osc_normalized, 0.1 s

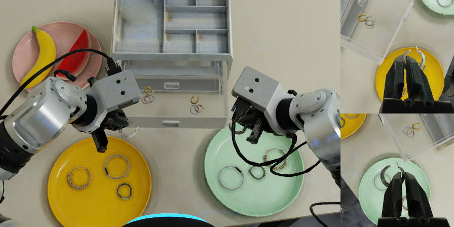R 301 -116 176, 27 52 -81, 89 -46 0, 5. L 295 86 173, 20 -48 -86, -92 -40 1, 5. Camera -1 -2 874, 41 1 -91, 2 -100 0

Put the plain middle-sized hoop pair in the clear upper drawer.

[0.104, 0.101, -0.013, 0.022, 0.002, -0.076, 1.00, 0.141, -0.058, 0.009, -0.001, 0.006, -0.027, 1.00]
